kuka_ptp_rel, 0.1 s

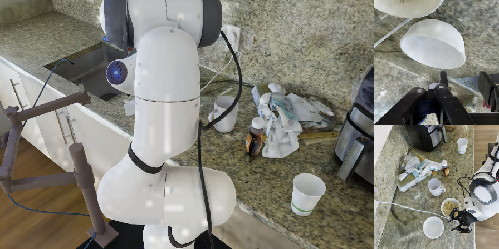R joints 38 21 12 -121 -114 157 108, 440 507 133, 67 33 -66, -60 76 -24, 41. Camera -265 -279 816, 59 51 -63, 65 -76 0

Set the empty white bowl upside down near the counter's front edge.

PTP_REL {A1 0.12, A2 0.52, A3 -0.07, A4 0.42, A5 -0.68, A6 -0.15, A7 0.59}
GRIP(39.8)
